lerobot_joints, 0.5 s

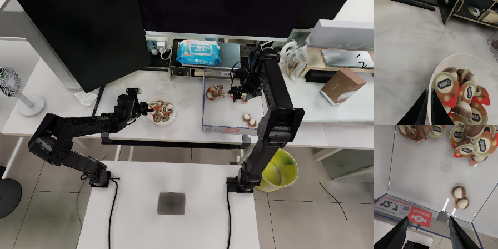R joints 0 100 94 -81 -7 -17, 330 -281 159, 1 12 -99, 30 -95 -11, 53. L joints -24 83 29 19 1 -22, 346 148 57, 73 -35 -59, -19 -93 32, 5. Camera -177 -49 890, 46 0 -89, 4 -100 2
{"right_j1.pos": 0.0, "right_j2.pos": 100.3, "right_j3.pos": 93.8, "right_j4.pos": -81.0, "right_j5.pos": -7.2, "right_j6.pos": -17.3, "right_grip.pos": 60, "left_j1.pos": -24.2, "left_j2.pos": 83.2, "left_j3.pos": 29.4, "left_j4.pos": 18.9, "left_j5.pos": 0.6, "left_j6.pos": -21.5, "left_grip.pos": 5}

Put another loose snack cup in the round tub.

{"right_j1.pos": -8.5, "right_j2.pos": 103.7, "right_j3.pos": 79.7, "right_j4.pos": -65.9, "right_j5.pos": -0.5, "right_j6.pos": -46.8, "right_grip.pos": 61, "left_j1.pos": -24.2, "left_j2.pos": 83.2, "left_j3.pos": 29.4, "left_j4.pos": 18.9, "left_j5.pos": 0.6, "left_j6.pos": -21.5, "left_grip.pos": 0}
